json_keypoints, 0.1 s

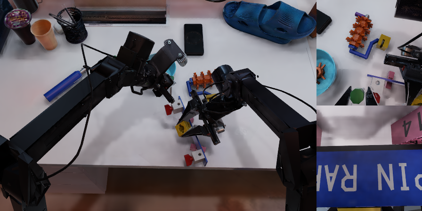R 335 -38 80, -29 73 -62, -93 -37 0, 34. L 437 3 179, 38 -55 -74, -82 -58 2, 12. Camera 17 -3 843, 46 5 -89, 5 -100 -3
{"right": {"points": [369.4, -126.0, 153.6, 359.8, -28.0, 79.9, 309.6, -47.9, 79.6]}, "left": {"points": [391.3, 69.9, 268.6, 423.3, -5.8, 179.7, 449.7, 12.8, 179.2]}}

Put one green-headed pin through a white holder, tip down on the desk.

{"right": {"points": [370.1, -126.0, 148.5, 354.7, -30.3, 74.6, 314.6, -46.2, 74.9]}, "left": {"points": [383.6, 60.0, 271.4, 419.0, -14.3, 183.5, 435.7, -3.3, 183.2]}}
